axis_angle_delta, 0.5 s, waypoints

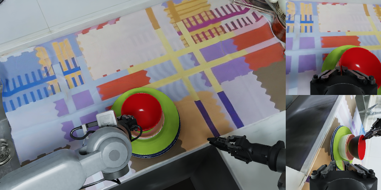R 308 -276 109, 65 54 -53, 41 34 85, 20. L 477 -69 109, 55 -25 -80, -17 -97 19, 5. Camera 132 12 1004, 39 -16 -90, -39 -92 0

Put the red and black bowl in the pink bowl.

right gripper: 2.0
left position: -0.4 -0.2 -2.3; rotation: 0.71 0.59 0.38 0.3; gripper: 0.0
